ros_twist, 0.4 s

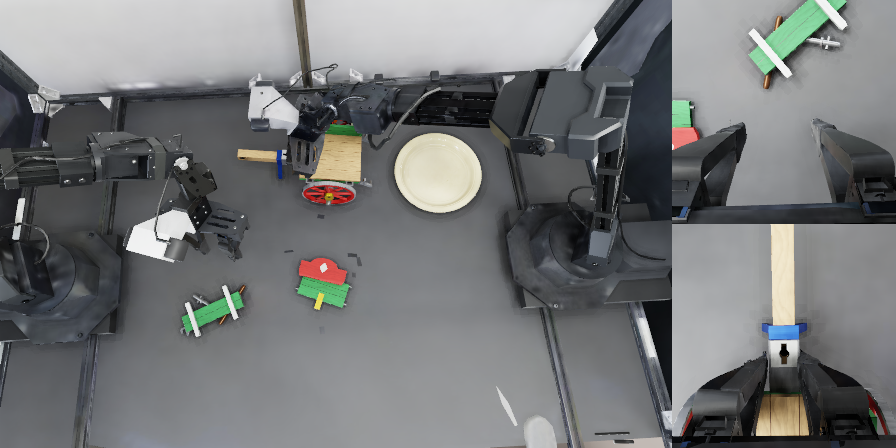R 223 39 68, 5 45 -89, 99 -11 0, 22. L 27 165 103, -43 -4 -90, 33 92 -20, 51. Camera -162 -30 810, 31 -1 -95, -6 -100 -1

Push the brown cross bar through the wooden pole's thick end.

right_twist: {linear: {x: 0.000, y: 0.000, z: 0.000}, angular: {x: 0.00, y: 0.00, z: 0.00}}
right_gripper: {position: 0.000}
left_twist: {linear: {x: -0.063, y: 0.007, z: -0.015}, angular: {x: 0.11, y: -0.16, z: -0.67}}
left_gripper: {position: 0.052}
